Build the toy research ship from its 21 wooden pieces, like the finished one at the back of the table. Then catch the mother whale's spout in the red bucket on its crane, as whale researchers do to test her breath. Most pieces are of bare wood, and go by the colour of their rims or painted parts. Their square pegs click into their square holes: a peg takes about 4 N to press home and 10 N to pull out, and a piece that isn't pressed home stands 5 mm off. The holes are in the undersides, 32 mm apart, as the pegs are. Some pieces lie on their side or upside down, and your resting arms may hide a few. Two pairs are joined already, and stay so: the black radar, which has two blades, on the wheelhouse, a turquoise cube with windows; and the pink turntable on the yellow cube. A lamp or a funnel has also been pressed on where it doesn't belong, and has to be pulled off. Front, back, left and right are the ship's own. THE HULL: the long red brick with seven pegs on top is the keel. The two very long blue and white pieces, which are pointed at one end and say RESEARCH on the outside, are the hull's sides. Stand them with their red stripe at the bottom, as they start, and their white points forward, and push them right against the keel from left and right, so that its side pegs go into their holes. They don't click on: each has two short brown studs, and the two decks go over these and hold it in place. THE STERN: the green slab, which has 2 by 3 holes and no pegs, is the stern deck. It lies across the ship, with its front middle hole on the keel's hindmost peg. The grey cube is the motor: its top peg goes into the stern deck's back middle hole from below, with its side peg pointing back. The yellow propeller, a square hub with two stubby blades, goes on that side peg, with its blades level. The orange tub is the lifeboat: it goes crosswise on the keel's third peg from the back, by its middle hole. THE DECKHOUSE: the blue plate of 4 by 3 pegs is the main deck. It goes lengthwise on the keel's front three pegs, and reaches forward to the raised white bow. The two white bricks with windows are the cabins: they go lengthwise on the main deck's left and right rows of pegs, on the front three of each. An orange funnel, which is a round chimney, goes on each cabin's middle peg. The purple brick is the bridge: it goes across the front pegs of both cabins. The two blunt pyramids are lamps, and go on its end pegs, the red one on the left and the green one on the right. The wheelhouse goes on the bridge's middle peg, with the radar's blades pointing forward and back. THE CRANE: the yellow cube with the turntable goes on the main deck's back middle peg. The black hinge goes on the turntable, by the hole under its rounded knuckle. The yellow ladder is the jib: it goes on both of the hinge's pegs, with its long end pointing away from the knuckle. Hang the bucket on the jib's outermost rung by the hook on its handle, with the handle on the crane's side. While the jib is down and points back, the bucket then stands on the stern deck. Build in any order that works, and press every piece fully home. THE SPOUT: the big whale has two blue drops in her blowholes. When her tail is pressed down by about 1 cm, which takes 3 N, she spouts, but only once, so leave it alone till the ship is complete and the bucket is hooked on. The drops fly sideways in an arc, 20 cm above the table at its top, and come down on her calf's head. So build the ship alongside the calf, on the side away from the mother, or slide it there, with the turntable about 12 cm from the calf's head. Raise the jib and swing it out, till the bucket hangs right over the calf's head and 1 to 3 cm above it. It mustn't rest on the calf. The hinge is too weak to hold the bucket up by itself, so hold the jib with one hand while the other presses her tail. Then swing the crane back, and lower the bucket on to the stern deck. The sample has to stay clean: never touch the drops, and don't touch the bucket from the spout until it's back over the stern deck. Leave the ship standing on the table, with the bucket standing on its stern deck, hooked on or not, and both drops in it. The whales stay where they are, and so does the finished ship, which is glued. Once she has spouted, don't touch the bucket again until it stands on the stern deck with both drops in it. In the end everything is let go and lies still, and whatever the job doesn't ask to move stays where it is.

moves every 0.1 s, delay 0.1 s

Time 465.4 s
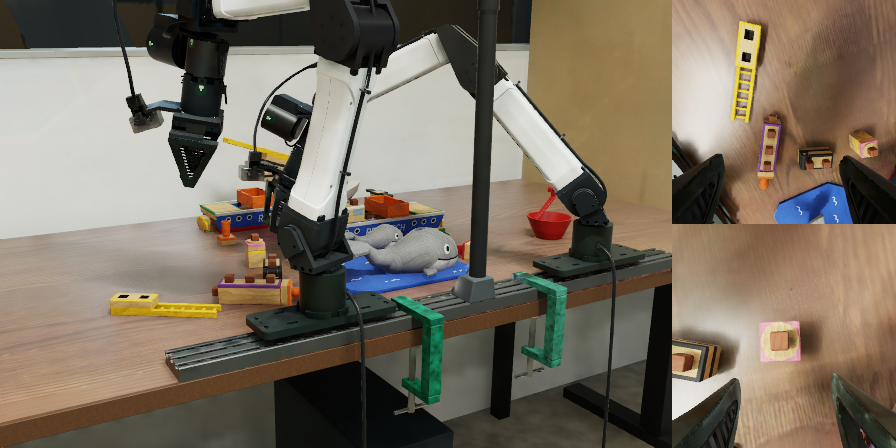C514 R473574553452587487473499596057 L449542503483598508492490599074

R496504494 L508495489504498498500
R497504494 L508495489504497499500
R498503495 L508495493504498500500
R499501497 L507495495504499500500
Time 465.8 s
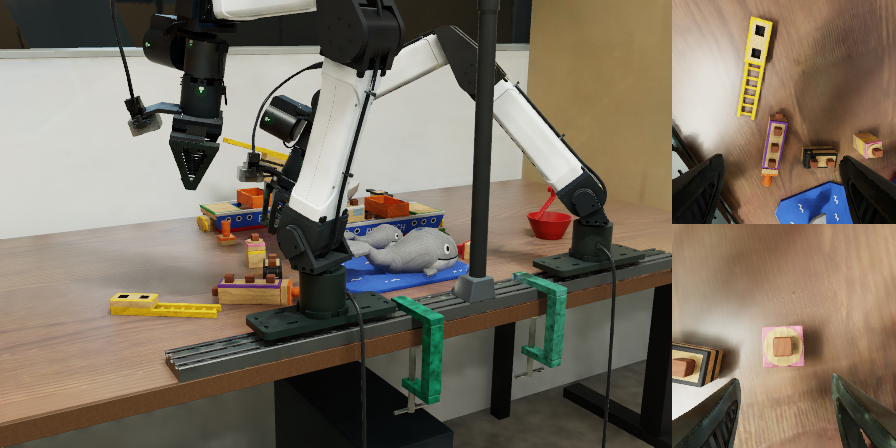C514 R472575552452587486472500596057 L450542500484598508489490599074

L506495497504500499500
L505495498503500499500
L505494498503500500500
L505494498503500500500
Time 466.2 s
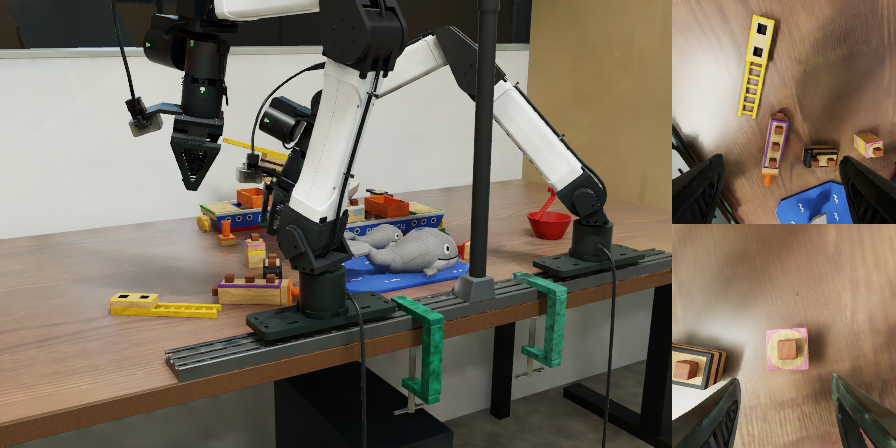C514 R472575551452586486472500596057 L451542500484598508488490599074

L503494499503500500500
L502496500
L501498501
hold
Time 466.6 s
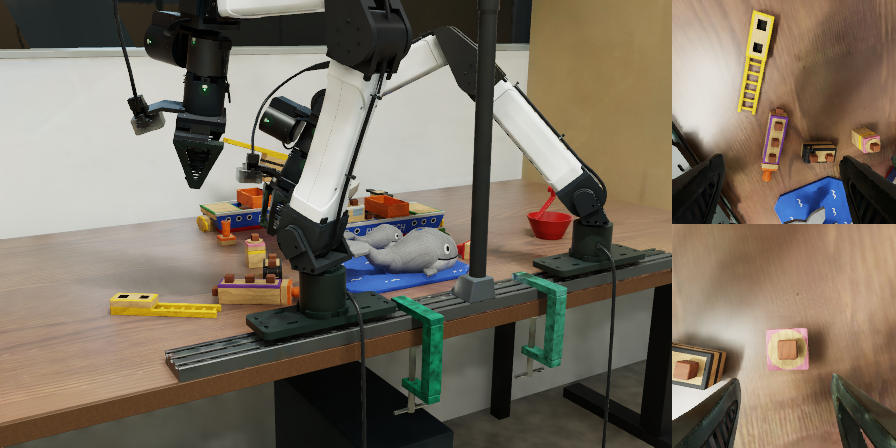C514 R472575551452586486472500596057 L452541499485598511488488599074

hold
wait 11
R497504500
R494508499
R492512499500500501500
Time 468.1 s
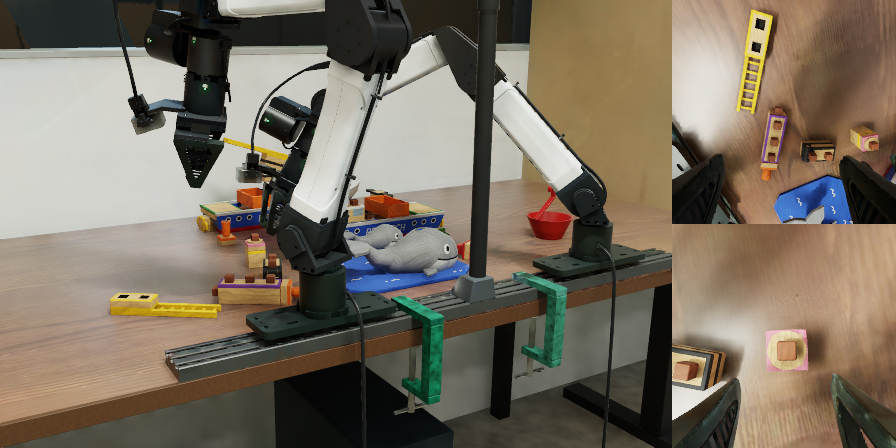C514 R471575552451586486472500596057 L452541499485598511488487598074

R492517498
R494518497
R495517496
R495514496
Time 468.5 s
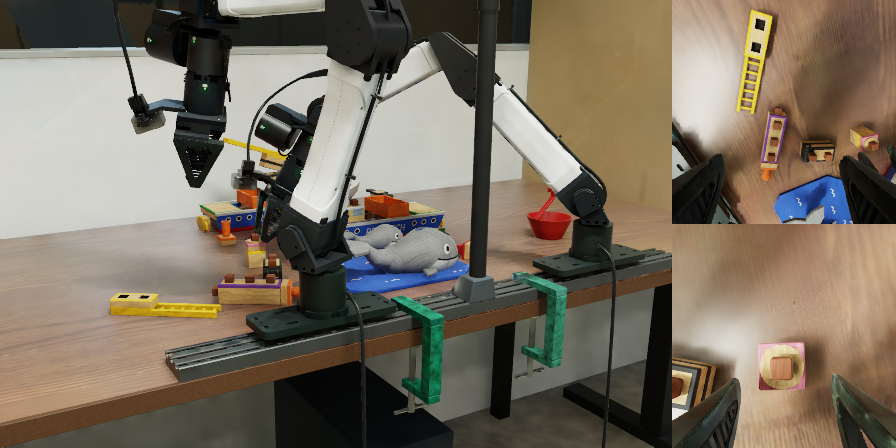C514 R469579551450585486472499596057 L452540499485598511488487598074

R494512497
R495510498
R496511498
R496511498
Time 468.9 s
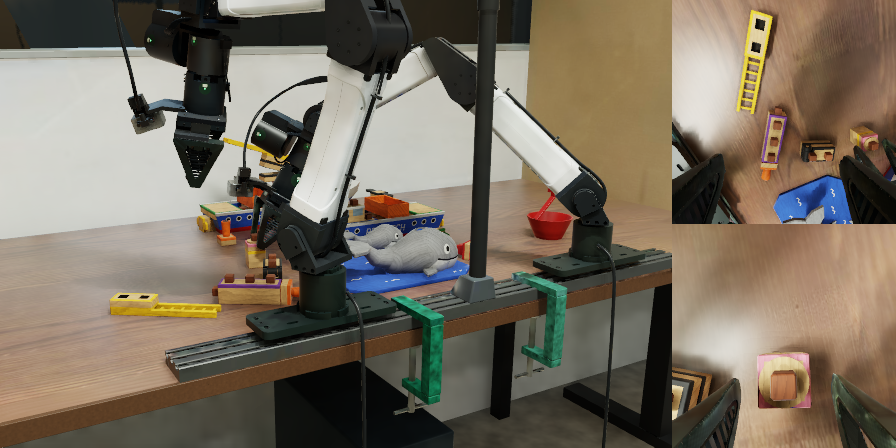C514 R467582551450585485472500596057 L452540499485598511488487598074

R496511498
R497510498
R499507499
R499505500
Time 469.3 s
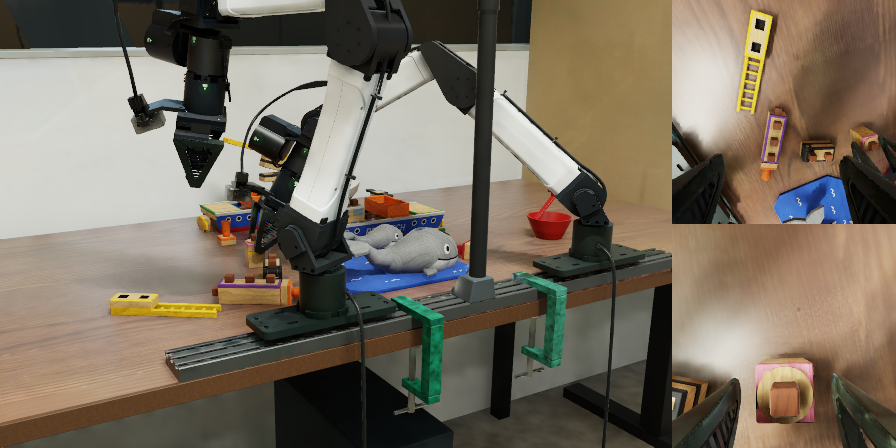C514 R466584550450585485472500596057 L452540499485598511488487598074

R499504500
R500505500
R500506500
R501505500
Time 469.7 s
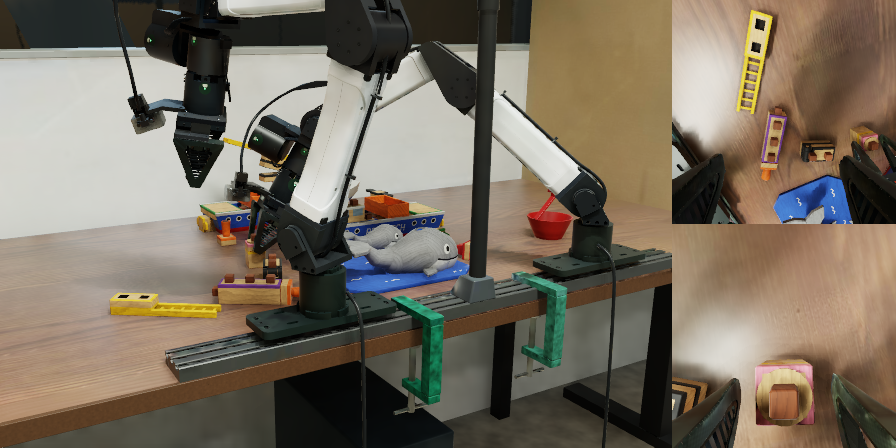C514 R466584550450585485472500596057 L452540499485598511488487598074

R500504500
hold
hold
hold
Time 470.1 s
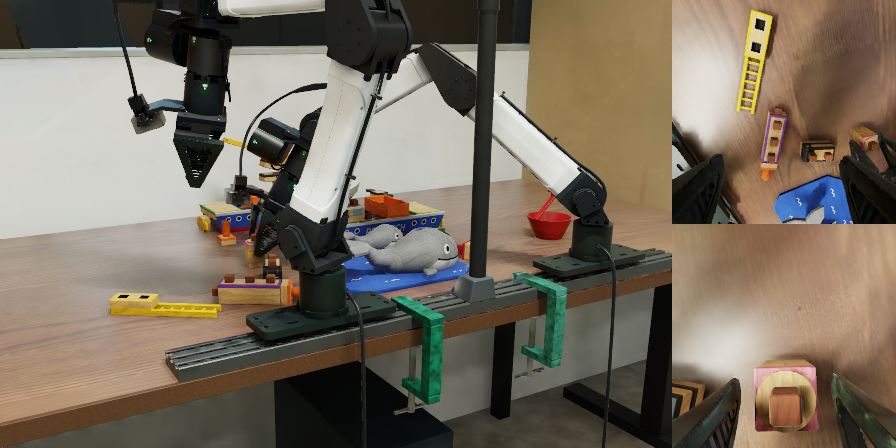C514 R466585550451586486472500596057 L452540499485598511488487598074

hold
R500500500500499500464 L500500500500500500467
R501500500500499500464 L500500500500500500467
R501500500500499500483 L500500500500500500485
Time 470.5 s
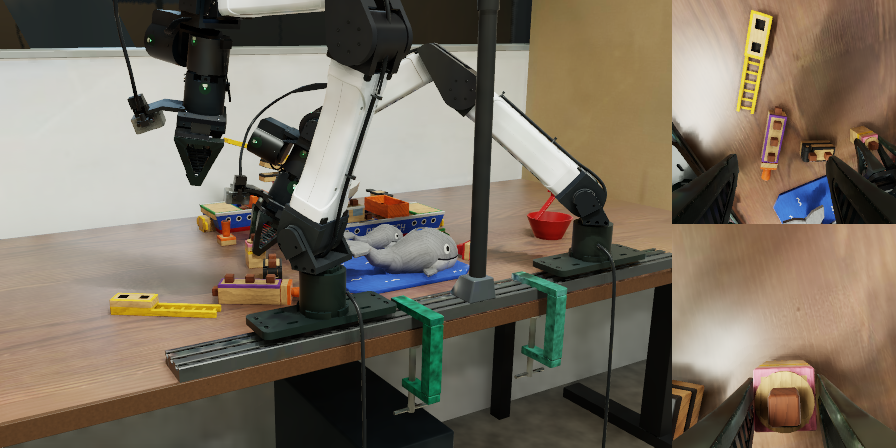C514 R466585550450586486472500596031 L452540499485598511488487598042

R501500500500499500490
R501500500500499500490
R501500500500500500490
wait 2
R501493500 L497501504500502501500
R501486500 L494502509500505502500
R500471500 L489503518501509503500
R498457502 L486506526500513503500
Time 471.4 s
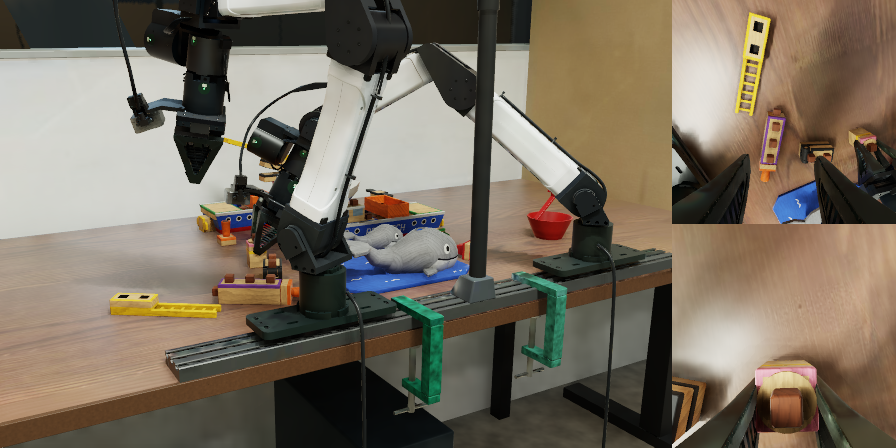C514 R467584550453587485472502596031 L450540501483598513491485598042

R495444505501499503490 L486509531499516503500
R495438507501499505490 L487511533499518503500
R496435509502499506490 L488510533499518504500
R497449507501499506490 L493508524499513502500
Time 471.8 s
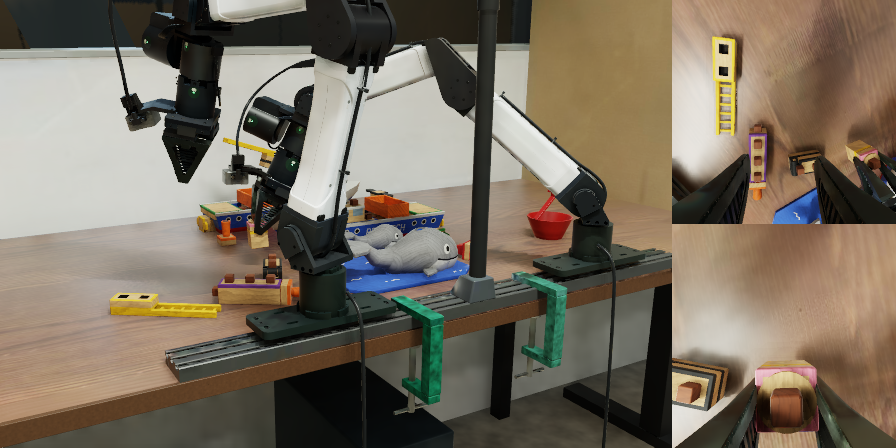C514 R467574550456588484471503596031 L446542510481597516504484599042

R503452516502498506490 L494509525499514503500
R513453525502498504490 L492510530499515504500
R518449533502498504490 L491512537499518504500
R510451527502498506490 L494511526498513502500
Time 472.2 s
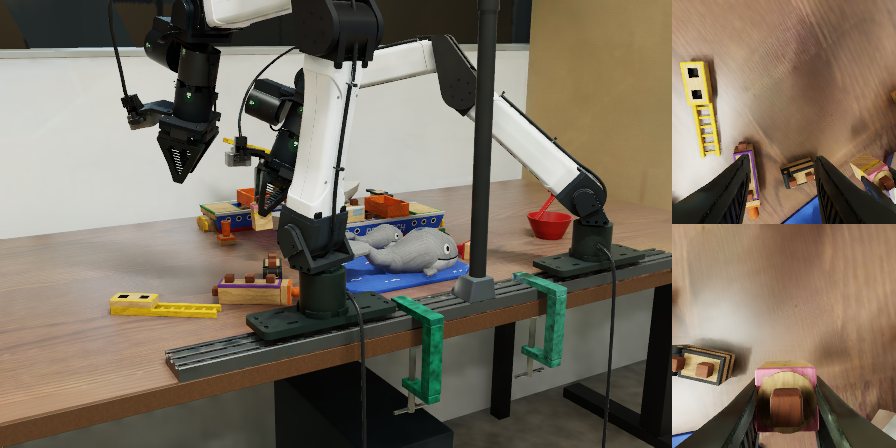C514 R470567553458589484470503595031 L443544518479596520519484597042

R512456527502497507490 L496511526498513503500
R517463528502495506490 L496511530499515504500
R524468533502495505490 L495513537499517505500
R520468529502496505490 L497514526498513503500
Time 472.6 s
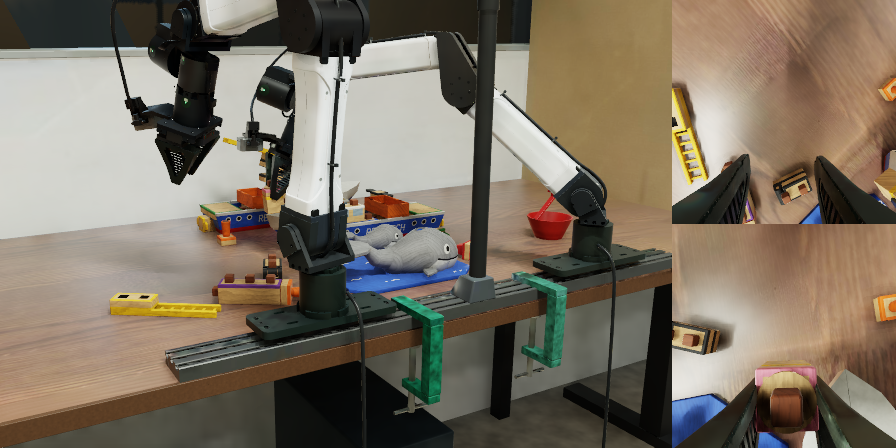C514 R474562562459590484468503595031 L441546527478595524532484593042

R523470528502496505490 L499514527498514503500
R526474526501495504490 L499514531498515504500
R530476528501494504490 L499516538499517505500
R527479523500495503490 L500515528498513503500
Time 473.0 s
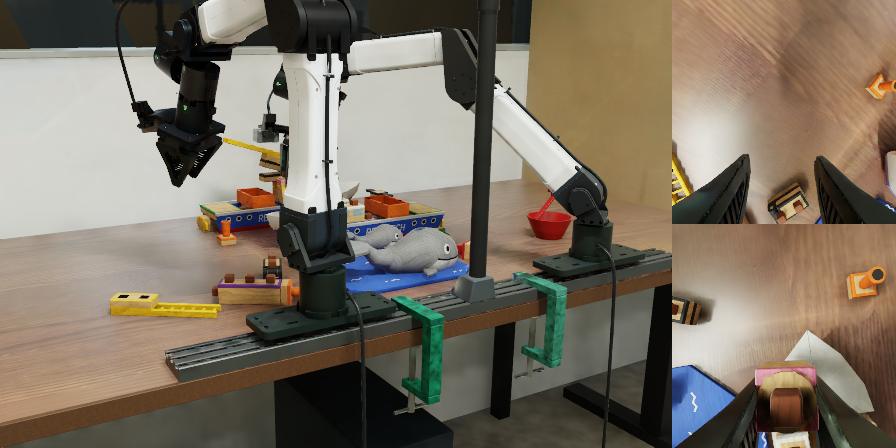C514 R481559572458589483466501594031 L440549536477593527545485588042

R529481522500495503490 L502515527498513504500
R531482521500494504490 L503515532499515505500
R535482524500494504490 L504518538499517506500
R529480520500495504490 L504517528497513504500
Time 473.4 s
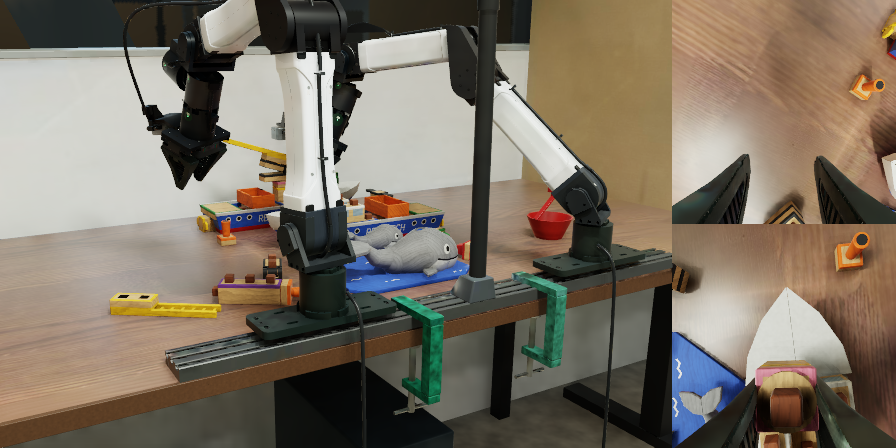C514 R490559582460589481462502592031 L440552548477592533559487579042

R530482519500495504490 L506518527497513504500
R532485517500494504490 L506517531499514505500
R537487519500494505490 L507519537499516506500
R531485516500496505490 L507519527497513504500
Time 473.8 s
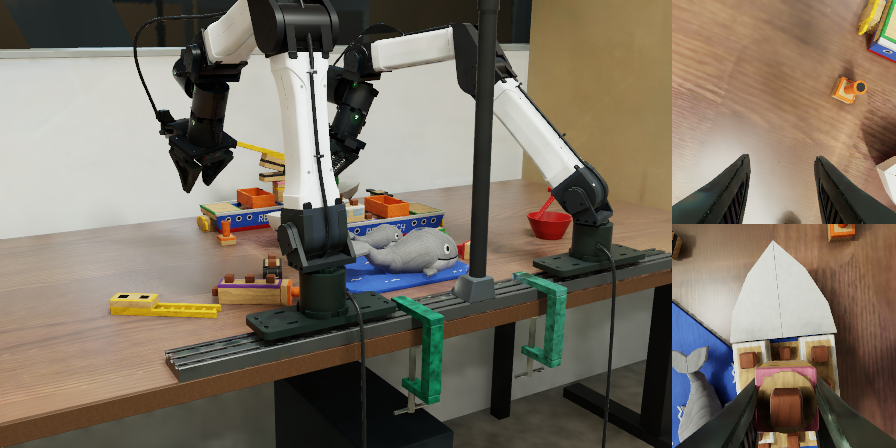C514 R500560590460589479459503591031 L441556557477590536570489571042

R531488515500496505490 L509520529497514505500
R531491513500495506490 L511521533499515506500
R534494513500494506490 L513523539499517507500
R530496513501495507490 L516528536498517507500
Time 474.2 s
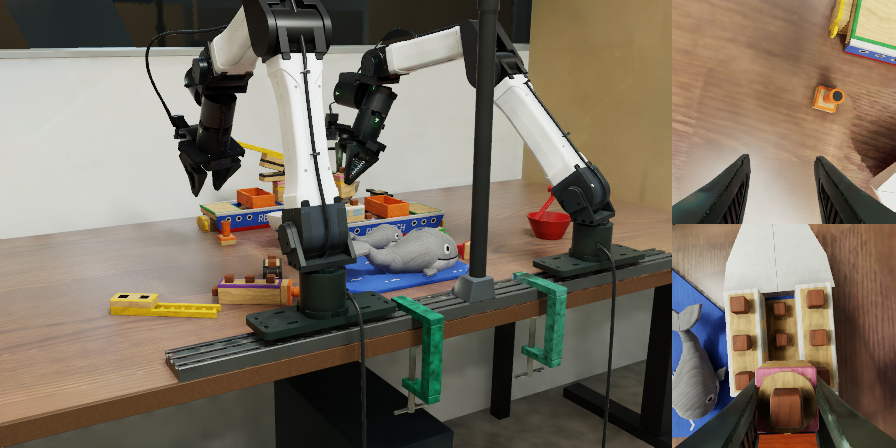C514 R508562595460588476457505590031 L443559566478589540578492562042

R522496509502496507490 L515528533498515506500
R515494503501496506490 L514525527498513506500
R513496501500497504490 L511522523498511505500
R510492501501498505490 L507517516498508504500
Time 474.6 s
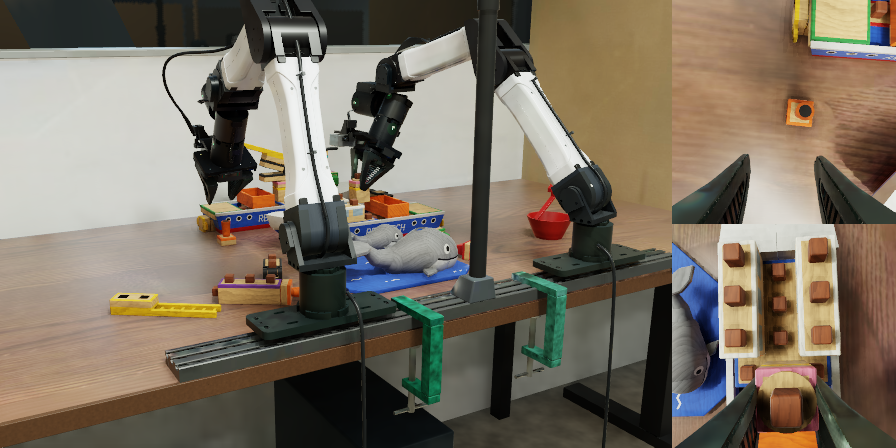C514 R515566598458587474453503588031 L448566577479587544587496548042

R506494500501499504490 L504517513498506503500
R503494498501500504490 L503518511498505503500
R502493497501500504490 L504519511498504502500
R502493496500501503490 L505520510497504502500
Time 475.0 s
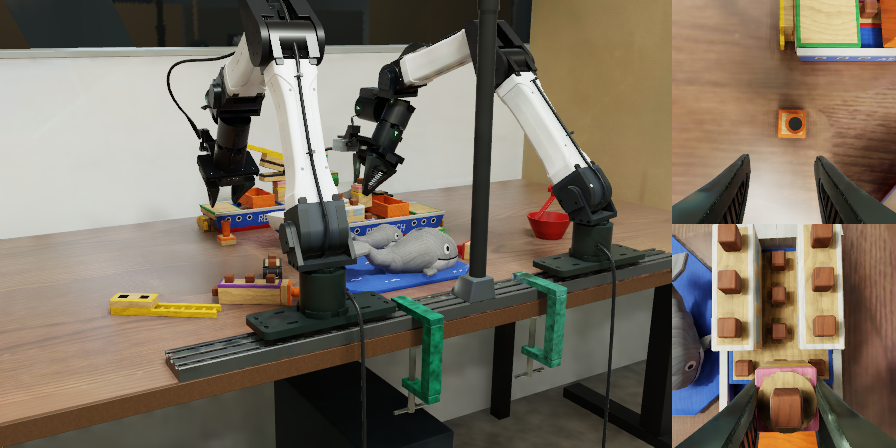C514 R516569599458587475452502588031 L448568579479587546589498545042

R501491496500501503490 L504518509498503502500
R501491496500501503490 L503517509498503502500
R502493495 L503517509498503501500
R503494495 L504518508498503501500
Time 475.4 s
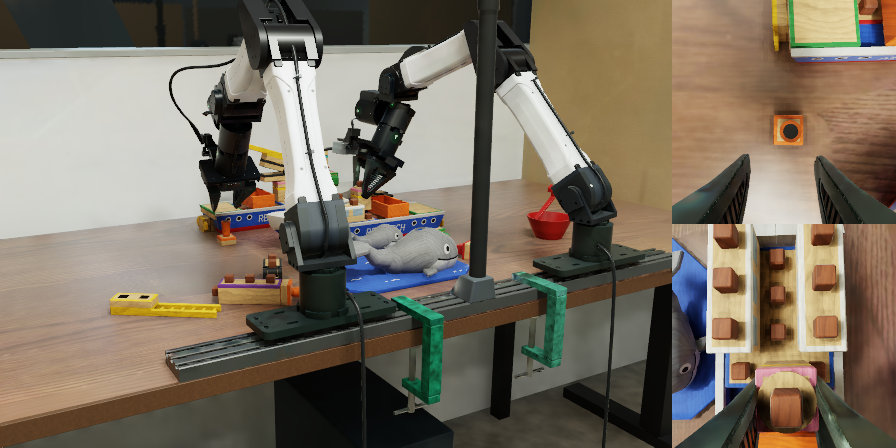C514 R515570599456586475452501588031 L448571581479587546590499543042

R504494496 L504516507498502501500
R504494496 L505513505
R504494496 L505512504
R505494496 L504511503
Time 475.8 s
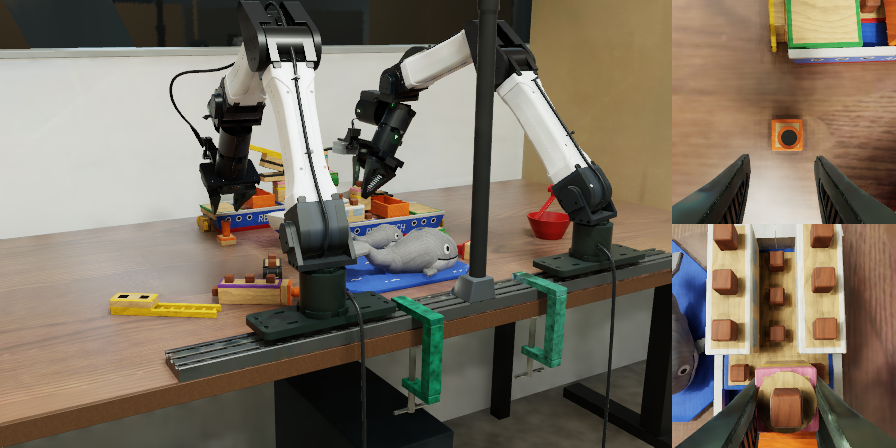C514 R515570599456586475452501588031 L448572583479587546590499543042

R505494496 L504511503
R504494498 L504511503
R501494499 L503510502
R500494500 L501506501
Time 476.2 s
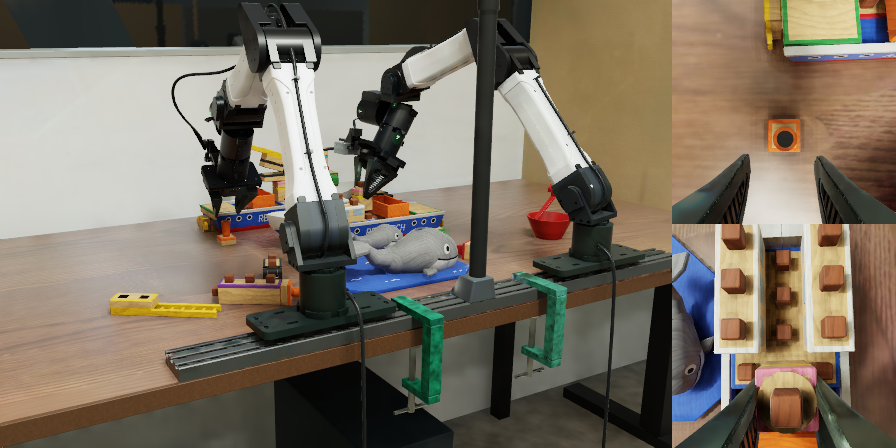C514 R516570598456586475453502588031 L449574583480587545591500542042

R500494500
R500495500
R500497500
hold
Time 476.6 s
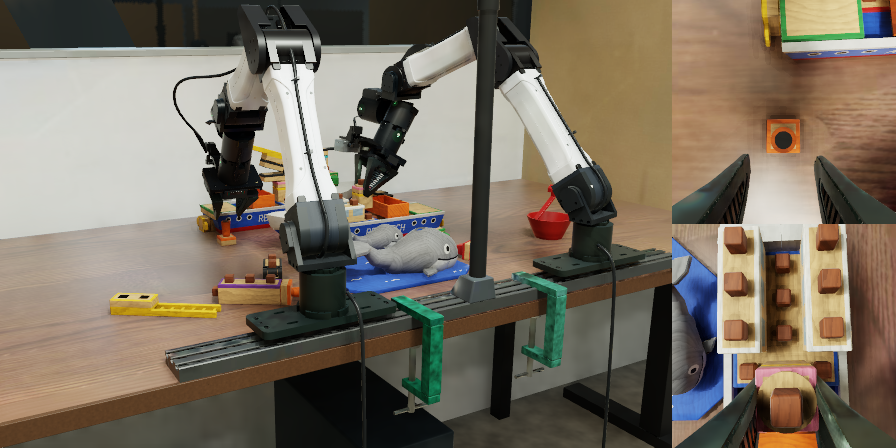C514 R516568598455586475453501588031 L449575583479587544591500542042

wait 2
R498501499
R497502498
R497503497500500501490
R497503498
R497503498
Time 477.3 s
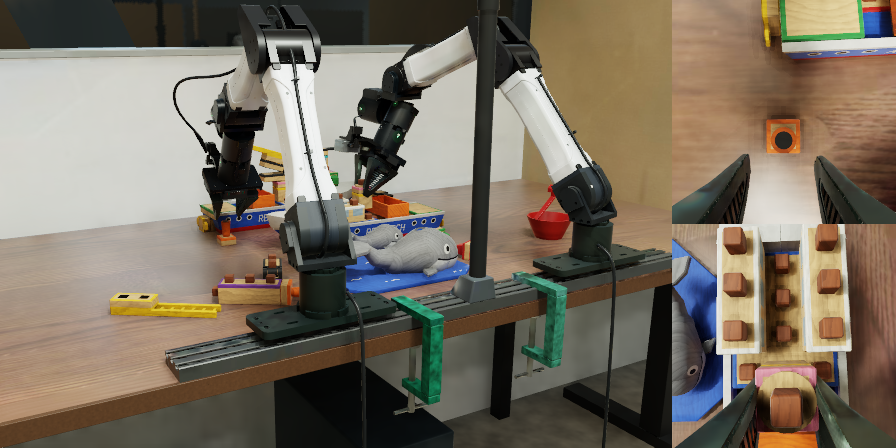C514 R516569598455586475454501589031 L449575583479587544591500542042

R496501498501499501490
R496500498
R496500498
R496499498
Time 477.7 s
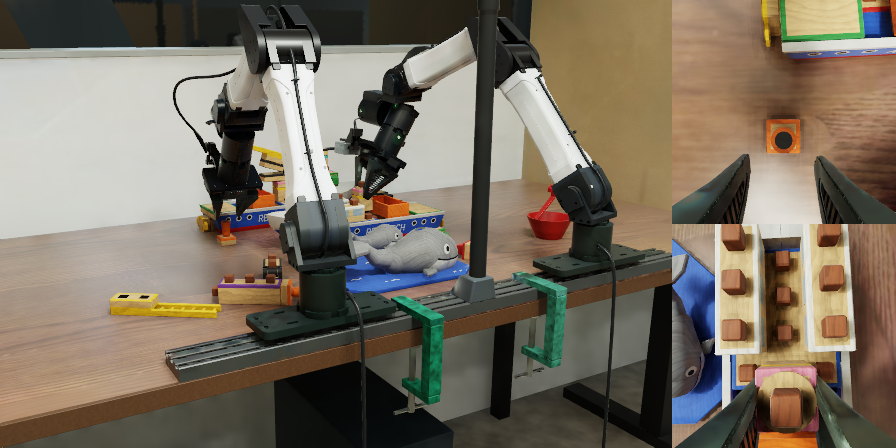C514 R516570597455586475454501589031 L449575583479587544591500542042

R496499498
R496499498
R497499498
R498499499
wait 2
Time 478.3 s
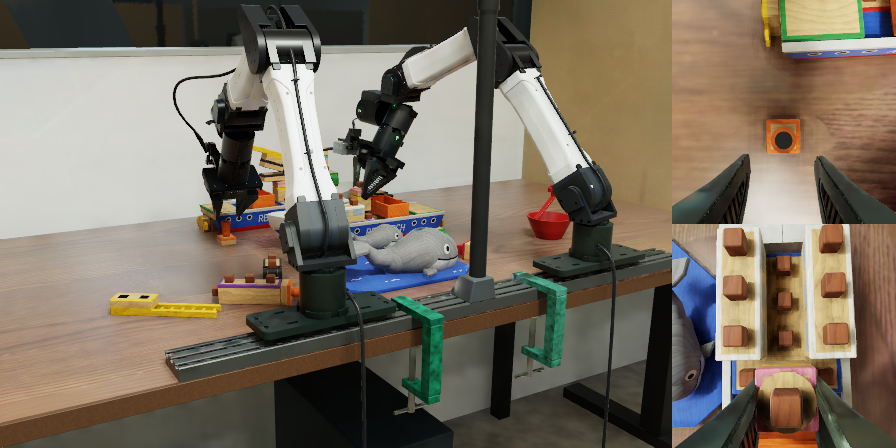C514 R515570597455586475453500588031 L449575583479587544591500542042

hold
R499499500501501501490
R499500499
hold
R500501499500502500490
hold
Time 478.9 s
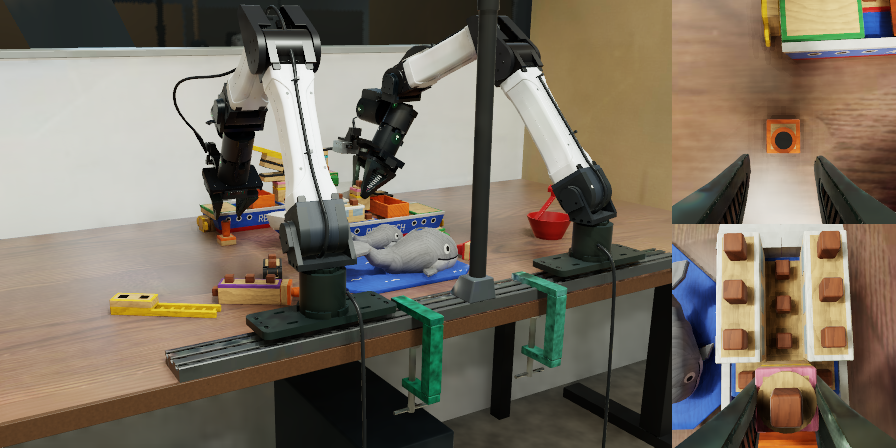C514 R515569597453585477454499589031 L449575583479587544591500542042

hold
hold
hold
hold
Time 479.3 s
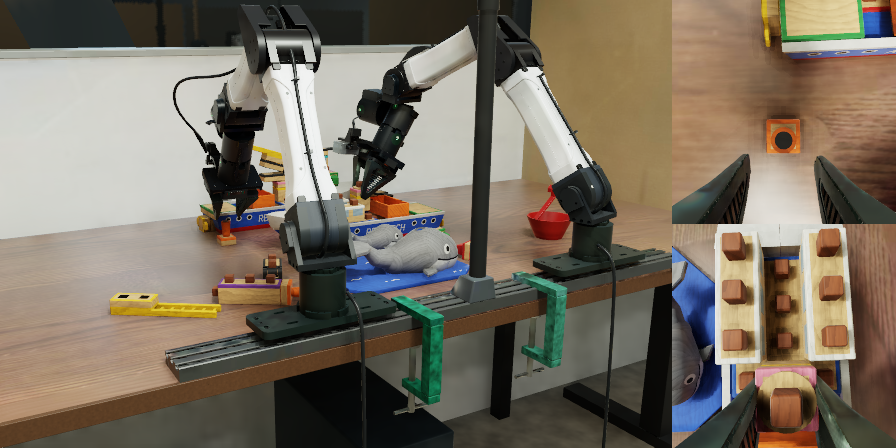C514 R515570597453585477455499589031 L449575583479587544591500542042

hold
L500502501
R500501500 L500505503
R501502500 L499507503
R501502500 L499507504
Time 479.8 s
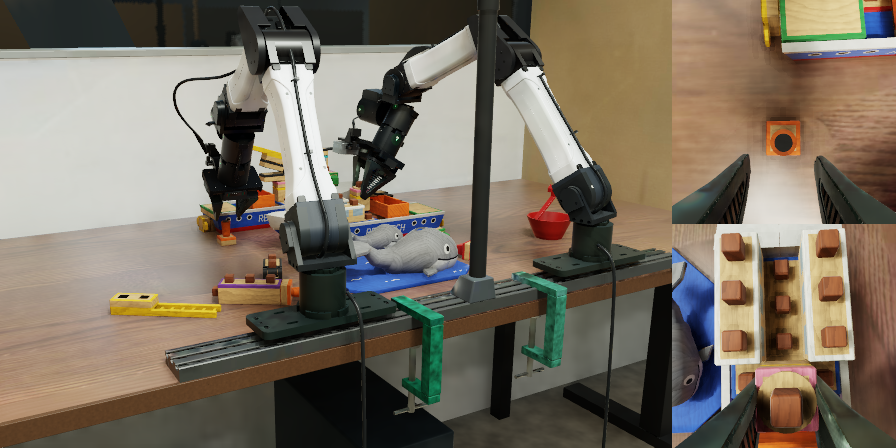C514 R515570597453585477455499589031 L449576584479587544591500542042

R501502500 L499506504
R500502500 L499505505501499500500
R500503500 L499505505
R500504500 L499506505
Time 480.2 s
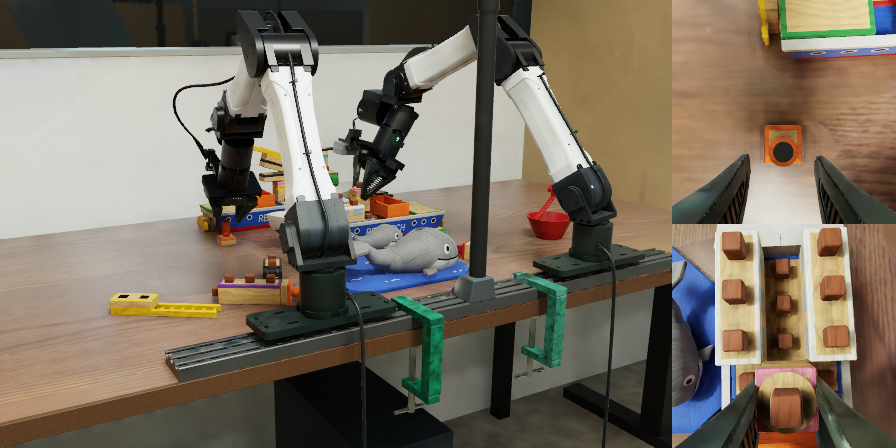C514 R515570597453585477455498589031 L449579585479587544591500542042

R500504500 L499504504
R500505500 L499504504
R500506500500500498490 L499504504
R500506500 L499503504
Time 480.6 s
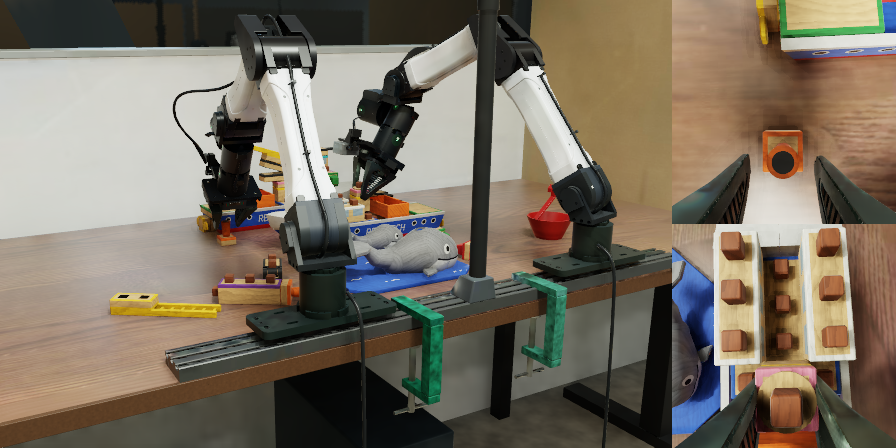C514 R515570597453585478455498589031 L448581586479587544591500542042

R500507500 L499504504
R500508500 L499505505
R500508500 L499504504
R500509500 L500502502
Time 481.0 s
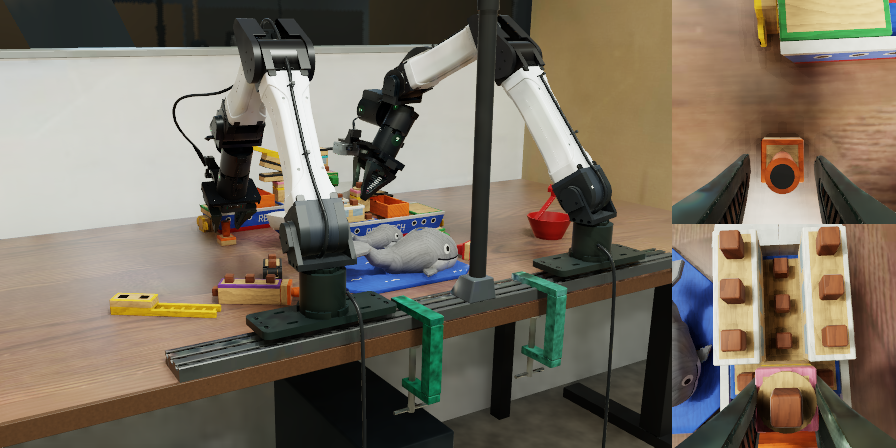C514 R515570597453585478455498589031 L448582587479587545591500542042

R500510500
R500512500 L500499501
R500513500 L500499502
R502516499499500498490 L500499501
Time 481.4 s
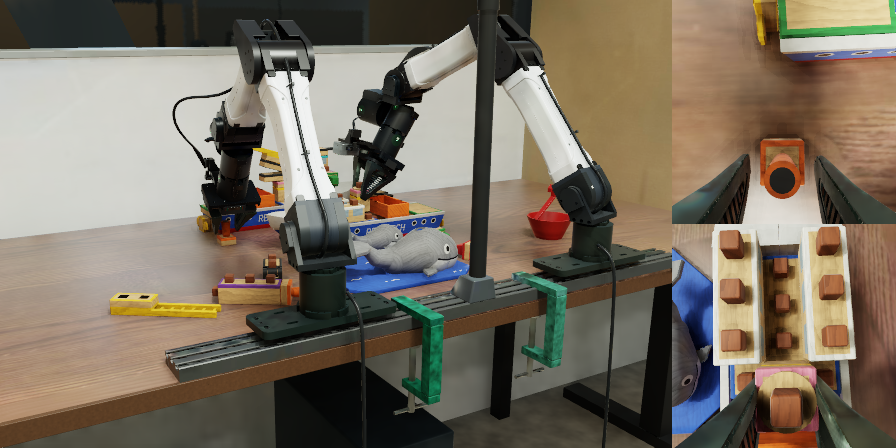C514 R515570597453585478455498589031 L448583587479587544591500542042

R503518499498500497490
R503518499497500496490
R504518498497500495490
R505521498497500495490
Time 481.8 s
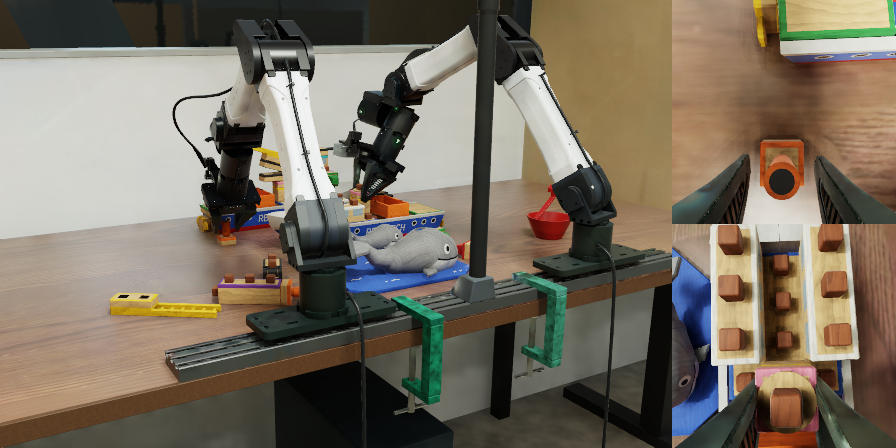C514 R515571597453586479455497589031 L448583587479587545591500542042

R506522497496500494490
R507525497496500493490
R508527496495500493490
R509528496495500493490
R510531495495500492490
R511534494494500491490
R512534494494500491490
R513537494494500490490
R514539493493500489490
R515540493493500489490
R515542493493500489490
R517544492493500488490
R517545492492500487490
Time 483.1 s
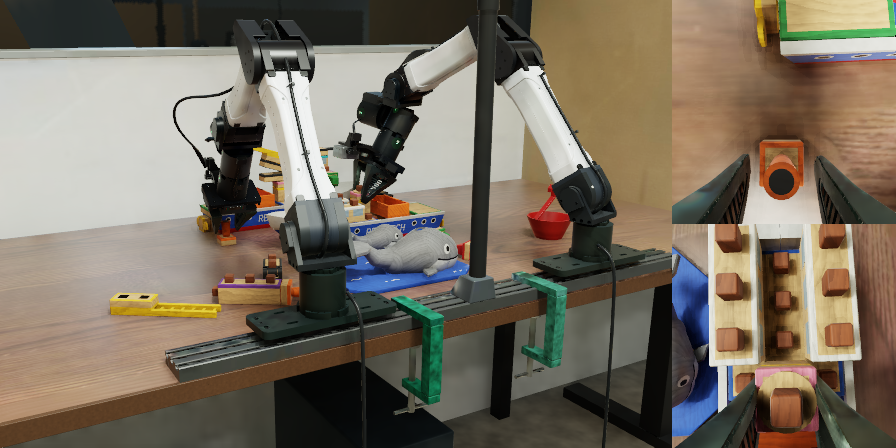C514 R515572597453586479455497589031 L448583587479587545591500542042

R519547491492500487490
R520548490492500486490
R500500500500500500490
hold
R502502499
R502503499
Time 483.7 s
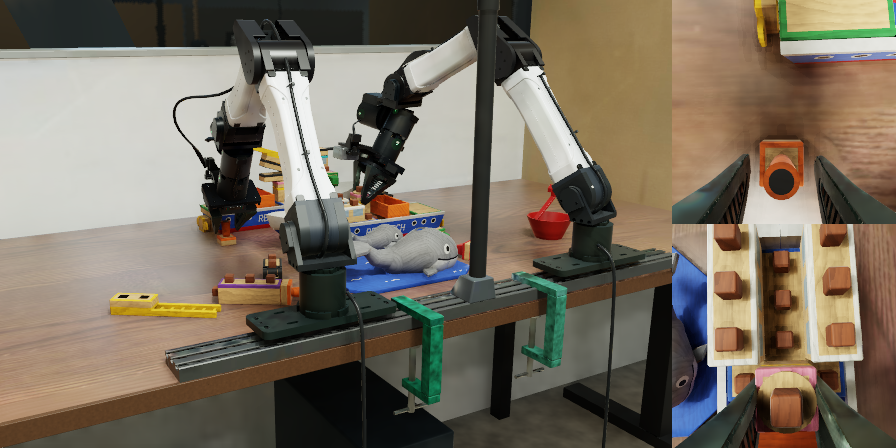C514 R515572597453586479455497589031 L448583587479587545591500542042

R502505498
R502506498
R502506498
R502507499498500498490
R502509499497500498490
R502510499496500498490
R501511500495500498490
R502514500495500497490
R503518499495500496490
